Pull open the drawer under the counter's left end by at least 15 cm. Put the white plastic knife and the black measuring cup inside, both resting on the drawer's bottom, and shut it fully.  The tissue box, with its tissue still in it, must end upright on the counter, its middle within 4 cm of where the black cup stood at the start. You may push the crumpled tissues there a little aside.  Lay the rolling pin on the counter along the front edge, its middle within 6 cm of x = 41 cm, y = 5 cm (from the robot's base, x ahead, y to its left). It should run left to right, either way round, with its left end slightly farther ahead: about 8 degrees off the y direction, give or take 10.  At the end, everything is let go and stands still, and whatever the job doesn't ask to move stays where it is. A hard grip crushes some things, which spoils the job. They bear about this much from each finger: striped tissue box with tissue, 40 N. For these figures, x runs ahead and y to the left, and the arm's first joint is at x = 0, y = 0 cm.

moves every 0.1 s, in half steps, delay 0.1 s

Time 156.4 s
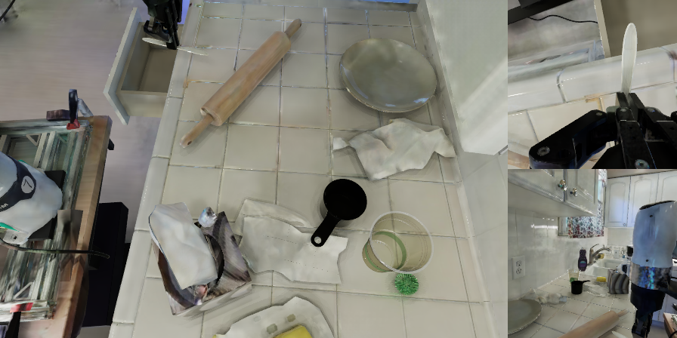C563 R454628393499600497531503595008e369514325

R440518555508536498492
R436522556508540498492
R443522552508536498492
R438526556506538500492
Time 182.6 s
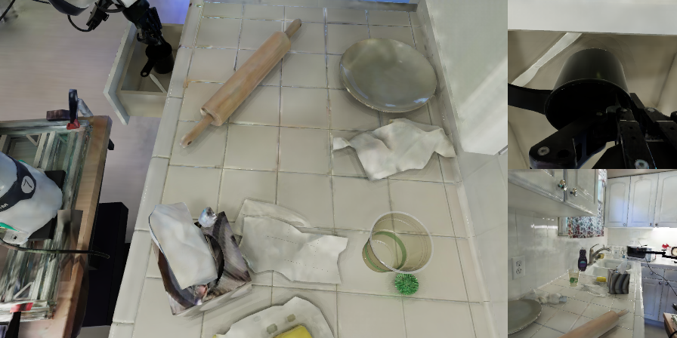C563 R433674440533594495506504600008e406533356

R509524527508502498492
R506524525508502498492
R506524525508502499492
R506524525508502499492
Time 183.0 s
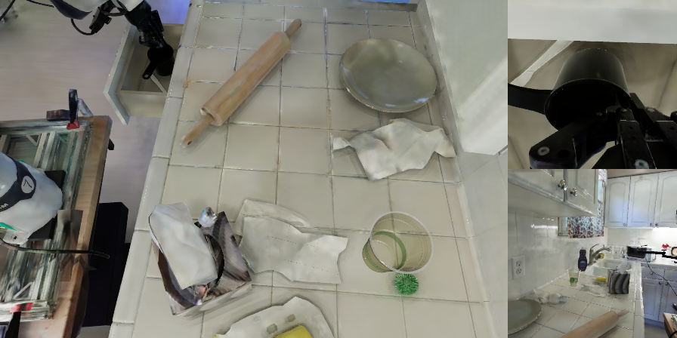C563 R433677441534594495506504600008e408535358

R506524525508502499492
R507518523508502499492
R505514523508502499492
R505508523508502498492
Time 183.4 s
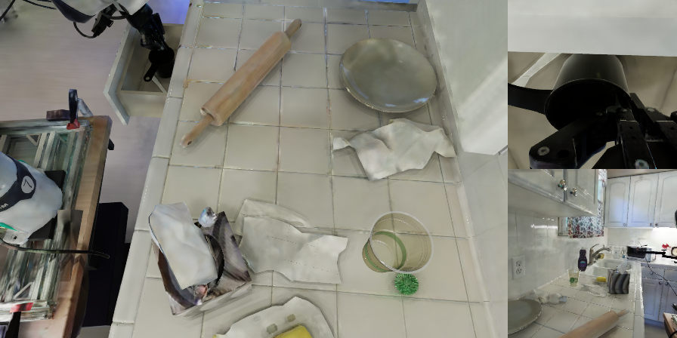C563 R434679441533594495506503600008e409537359

R505506523508502498492
R505504522508502498492
R506504519506502498492
R505504515
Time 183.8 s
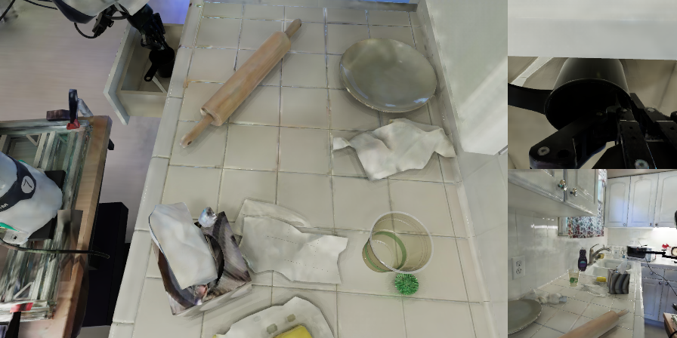C563 R434679442534594496507502600008e409537359

R504504511
R502502508
hold
hold
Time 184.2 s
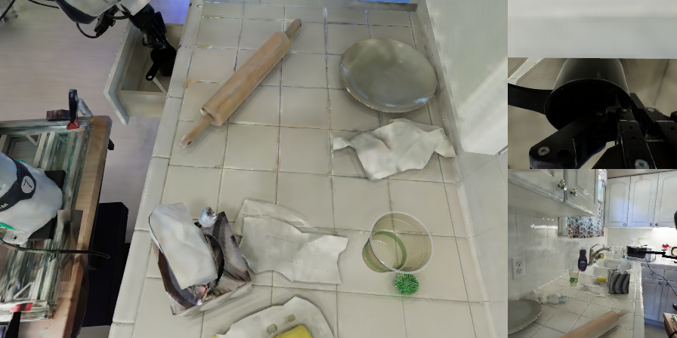C563 R434680444534594497507500600008e410538360

hold
hold
hold
R499498498500498500518
R499498498500498500518
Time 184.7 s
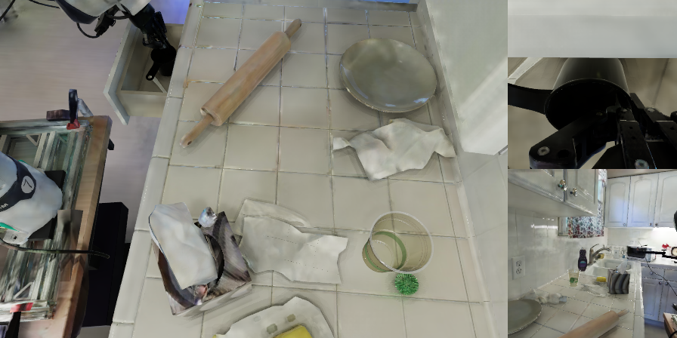C563 R434680444534594497507500600008e410538360

R499498498500500500517
R499500496500500500509
hold
hold
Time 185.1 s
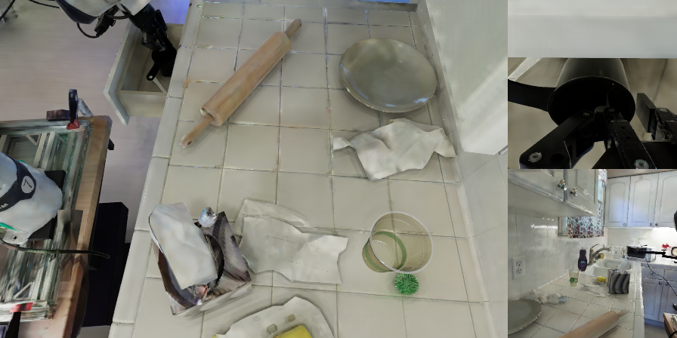C563 R434680444534594497507500600026e410538360

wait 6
R497478499
R494458500
R482414495
R469378489
R452362474498498501505
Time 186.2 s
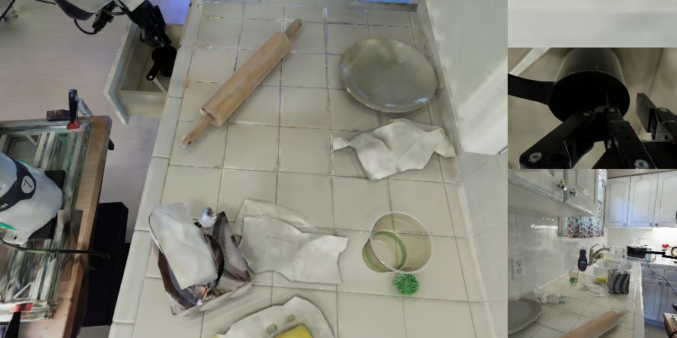C563 R433673446533594499508498600026e405534357

R442362456496498499505
R428394439493500498519
R421426431492500496515
R426452434491500497513
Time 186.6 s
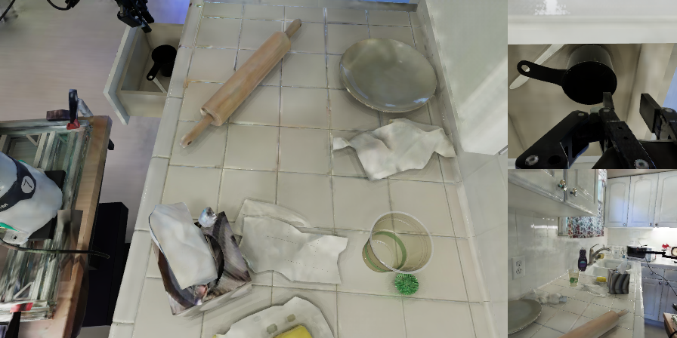C563 R424658444533594501507497600037e395525350

R423474437491500499526
R422486441494500500522
R415494446494500500518
R435494460496500501510
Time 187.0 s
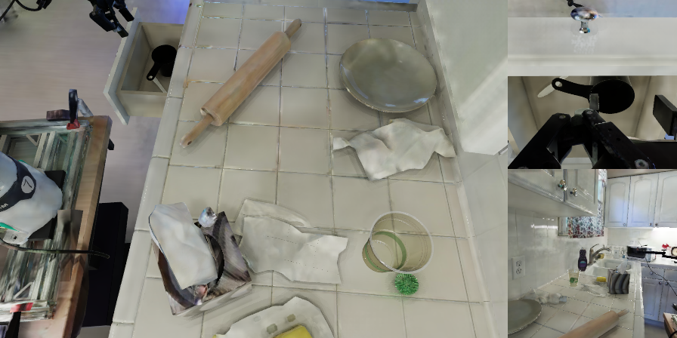C563 R412654436534594498507499600062e383519345

R434506465498500501516
R431516468500502500515
R434522471501502502512
R445544478501502502508
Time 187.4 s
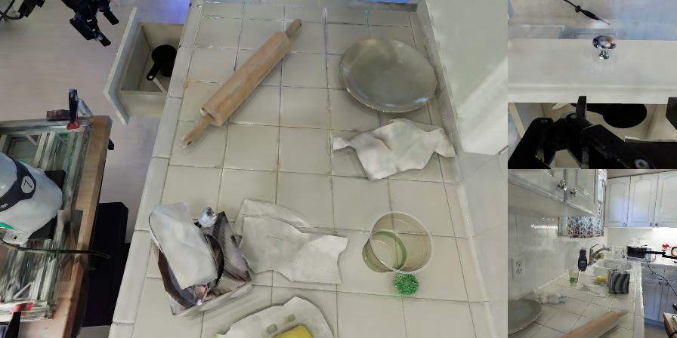C563 R402657430534594498507500600083e378518343

R460562486500502500505
R470566493501500502505
R484584501499500504500
R498596507
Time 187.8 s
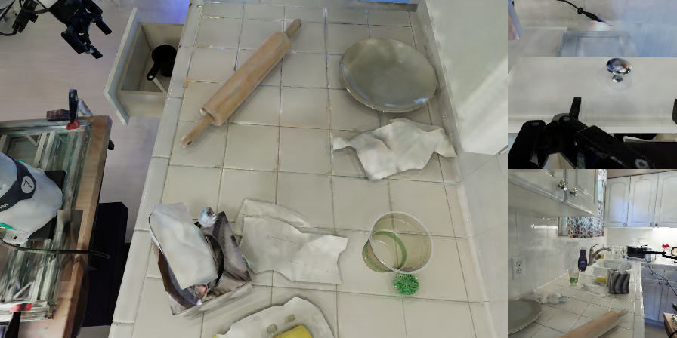C563 R398664426537593498506499600087e381519346

R504592511
R526584517499502503500
R549572520499502498500
R551552521
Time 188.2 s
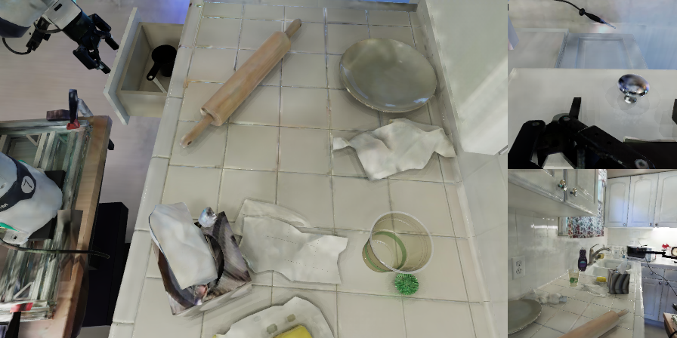C563 R402676425537593498506500600087e390524353

R564536517498502494500
R579520516499502490500
R601510513498502486500
R586504512498500486500
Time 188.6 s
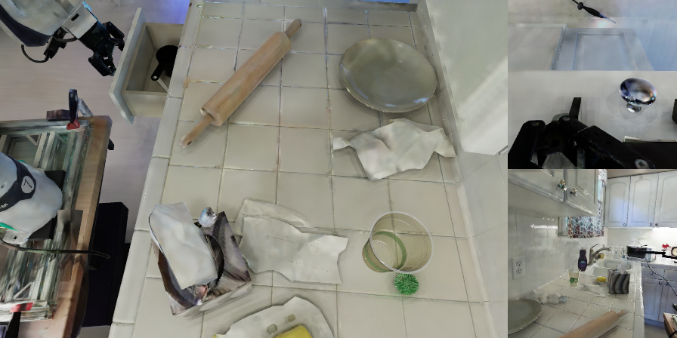C563 R408680425539592498507499600088e395527356

R594504510498500486500
R597504508497500484500
R607504507496502482500
R591504508496502487500
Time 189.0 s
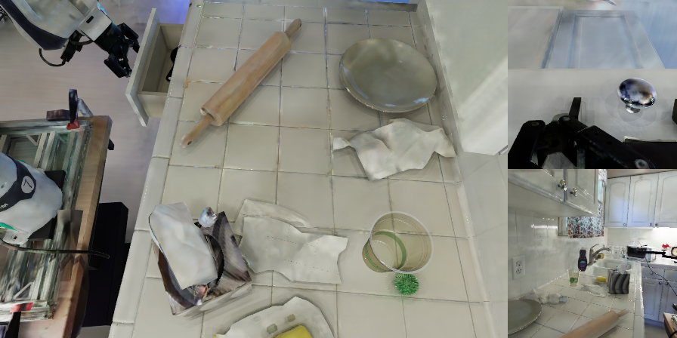C563 R420680425544590498507499600088e398528356

R597504508495502485500
R603506507495500485500
R613506505494500483500
R597506506496502487500
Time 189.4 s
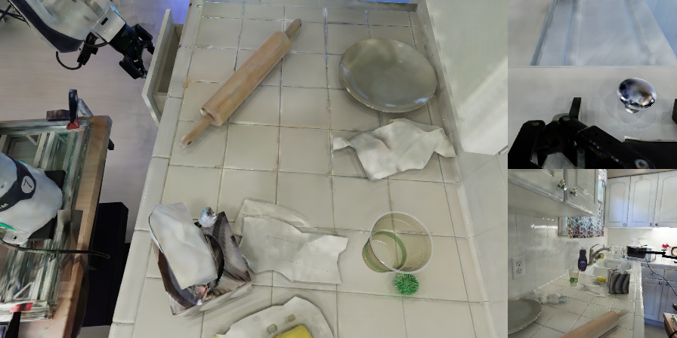C563 R431680424549587498507499600088e400530356

R597506506496502487500
R592506506496502487500
R588506507496500487500
R580506506496500489500
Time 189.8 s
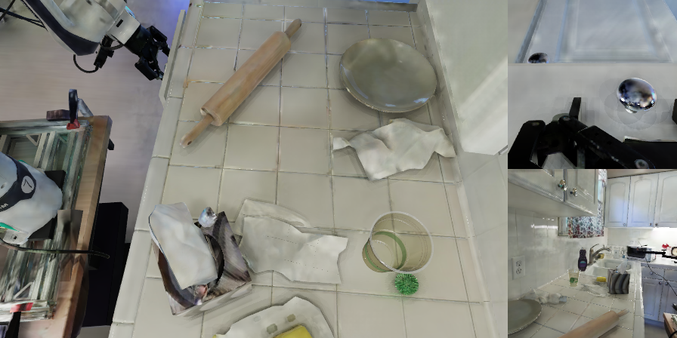C563 R443681423553585497507499600088e403531356

R571506506497502490500
R563506507498502492500
R557506507498502492500
R547506508496500495500
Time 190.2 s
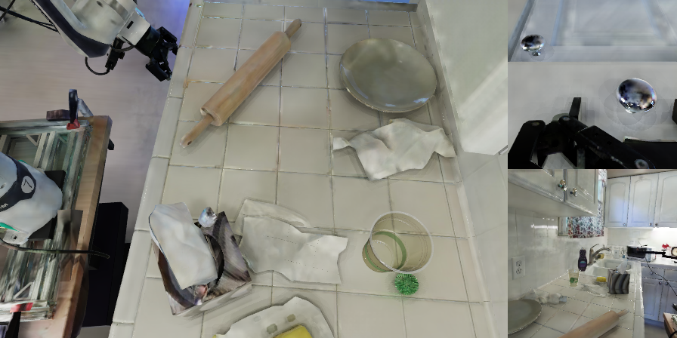C563 R448681423555583497507499600088e405532356

R543506509
R542506507
R544504507
R544504505
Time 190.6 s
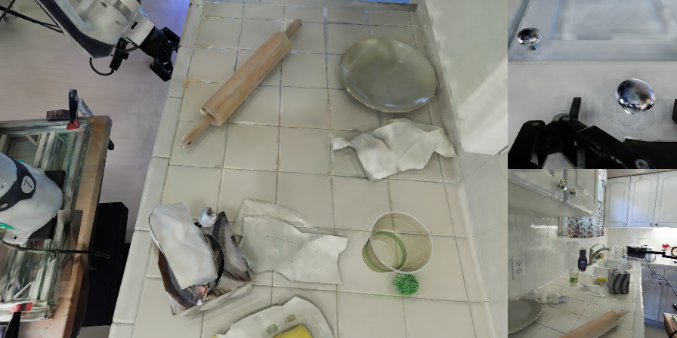C563 R451681423556583497507499600088e406533357

R544504507
R544504507
R540504506
R534504508
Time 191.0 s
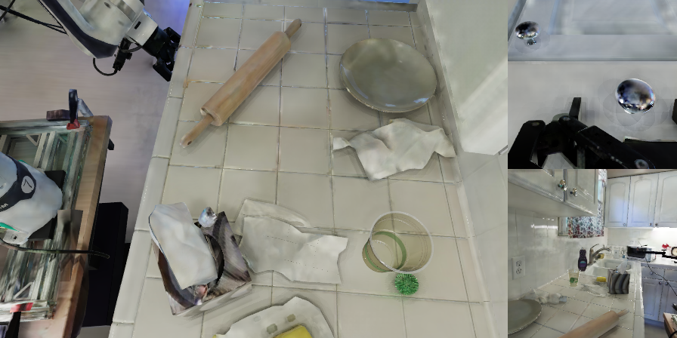C563 R453681423556583497507499600088e406533356

R530504507
R528504508
R528504508
R528504508
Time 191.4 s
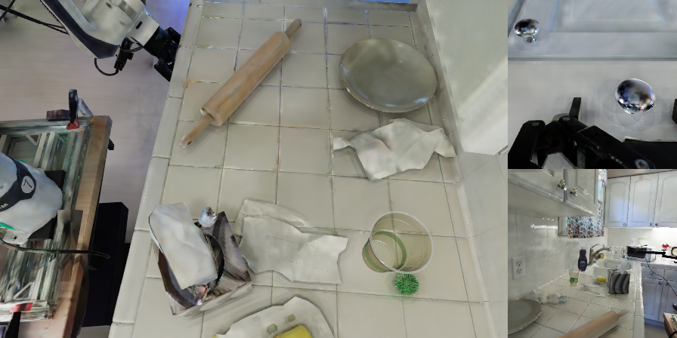C563 R454681423556583497507499600088e407534356

R525504507
R518504505
R509504503
R509500501
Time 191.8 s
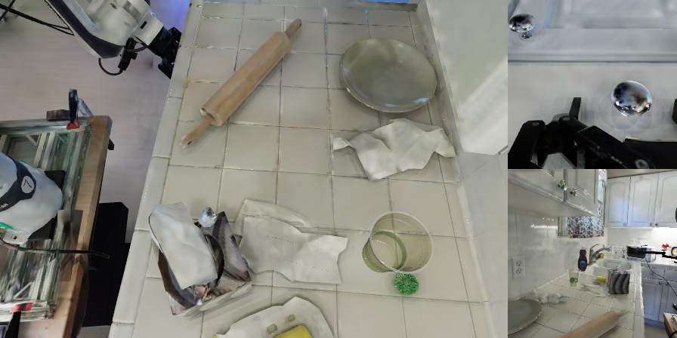C563 R456682424556583496507500600088e408535357

R510496499
R510494499
R510494499
R510494499
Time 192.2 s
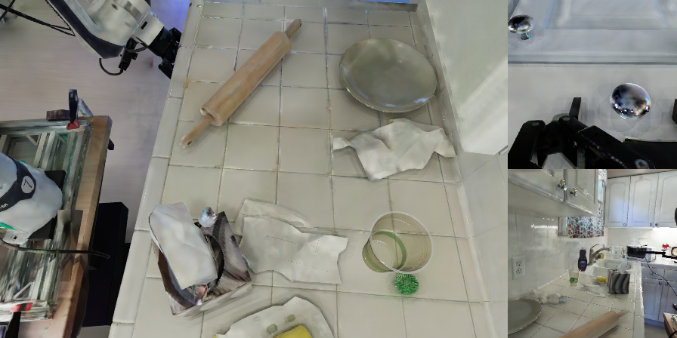C563 R456682424556583496507500600088e409535357

R510494499
R510494499
R510494499
R510494499
R489484499499500504500
R469476502500500513500
R439446499502500525500
R408418494503498537500
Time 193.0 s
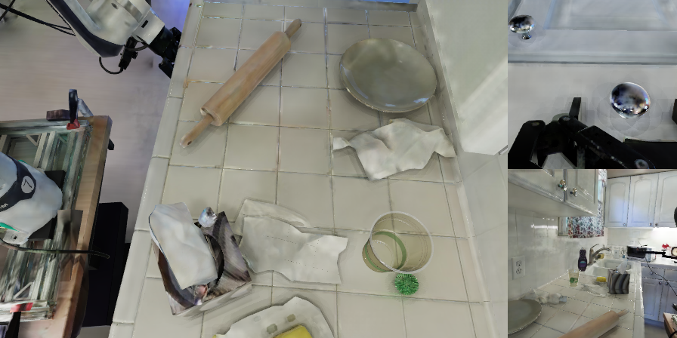C563 R456681424554584495507501600088e408534356

R407378480505496541500
R417352458504492539500
R438382453504494524500
R450384443504494520500
